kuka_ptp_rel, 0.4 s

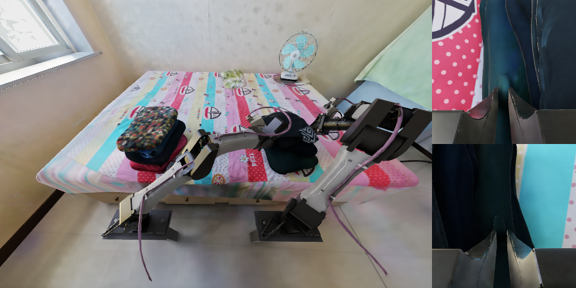R joints -43 126 102 -43 -50 -27, 428 -510 111, 70 39 -59, 12 -89 -44, 11. L joints -61 154 138 -24 -39 -68, 394 -275 85, 83 -23 -50, 12 -82 57, 11. Camera -86 -9 567, 67 1 -75, 1 -100 0

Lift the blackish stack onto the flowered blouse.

R: PTP_REL {A1 -0.01, A2 0.06, A3 0.18, A4 -0.17, A5 0.02, A6 -0.01}
R: GRIP(0.0)
L: PTP_REL {A1 0.05, A2 0.19, A3 0.53, A4 -0.61, A5 0.43, A6 0.24}
L: GRIP(0.0)
